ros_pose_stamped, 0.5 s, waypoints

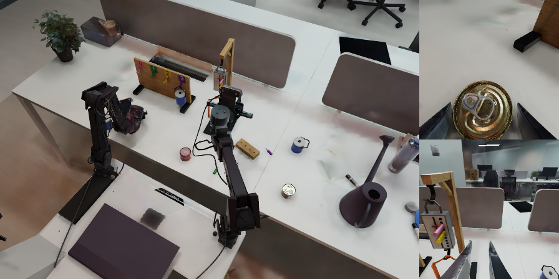R 365 -130 371, 99 11 -2, 11 -99 1, 20. L 316 430 19, 54 72 -44, 80 -60 -1, 74. Camera -399 -448 1189, 53 30 -80, 49 -87 0
right_pose: {position: {x: 0.3654, y: -0.1295, z: 0.3712}, orientation: {x: -0.712, y: -0.043, z: -0.700, w: 0.037}}
right_gripper: {position: 0.0197}
left_pose: {position: {x: 0.3164, y: 0.4299, z: 0.0190}, orientation: {x: -0.759, y: -0.376, z: -0.475, w: 0.238}}
left_gripper: {position: 0.0737}

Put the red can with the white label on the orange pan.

right_pose: {position: {x: 0.3653, y: -0.1297, z: 0.3716}, orientation: {x: -0.713, y: -0.041, z: -0.699, w: 0.033}}
right_gripper: {position: 0.0198}
left_pose: {position: {x: 0.3180, y: 0.4301, z: 0.0189}, orientation: {x: -0.760, y: -0.369, z: -0.478, w: 0.240}}
left_gripper: {position: 0.0181}
